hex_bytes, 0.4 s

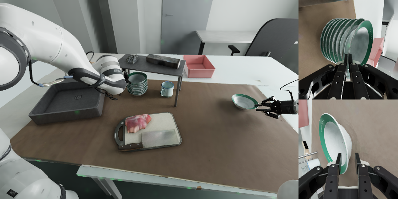R 672 578 579, -48 61 63, 36 79 -50, 29. L -147 474 738, 44 58 68, 30 -81 50, 5. Camera 623, -1 65 76, 100 2 0

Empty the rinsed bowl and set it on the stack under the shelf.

8027FE803800800800A957FB8037FD800800800FE8
